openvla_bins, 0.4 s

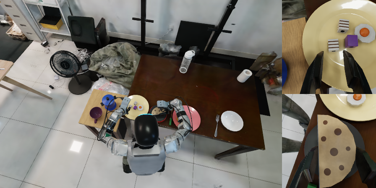R 143 131 1179, -66 40 64, -4 -87 50, 60. L -104 103 1206, 36 -22 91, 88 42 -24, 32. Camera 1163, 0 -49 -87

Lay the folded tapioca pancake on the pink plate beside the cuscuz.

170 130 116 134 164 189 179 128 128 128 128 128 128 103
